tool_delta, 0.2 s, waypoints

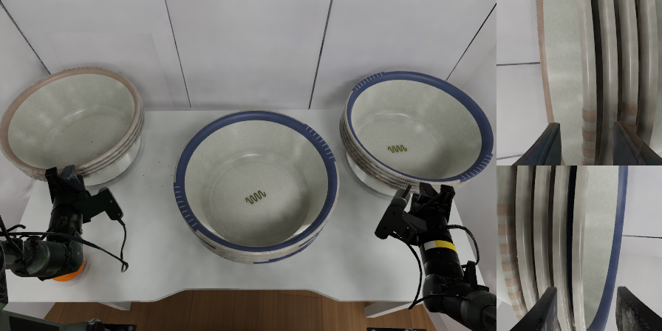R 363 606 295, 23 30 93, 7 -95 29, 30. L -409 628 354, -31 26 92, 8 97 -25, 30. Camera 804, -1 86 51, 100 1 0

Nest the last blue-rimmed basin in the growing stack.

R498494509504500500499 L500500500500500500499
